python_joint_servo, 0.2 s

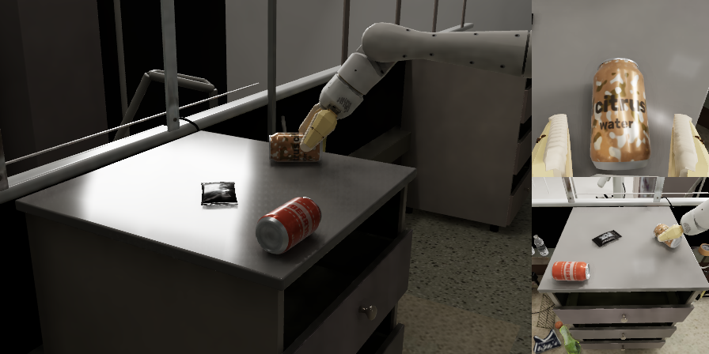R joints -14 24 25 65 2 55 -23, 671 -230 53, 57 31 -76, 49 -87 0, 107. Camera 48 979 448, 48 -81 -34, -86 -51 0
arm.servo_j([-0.241, 0.415, 0.440, 1.134, 0.043, 0.966, -0.399])
arm.gripper.move(0.107)

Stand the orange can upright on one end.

arm.servo_j([-0.236, 0.435, 0.447, 1.154, 0.031, 0.932, -0.397])
arm.gripper.move(0.106)
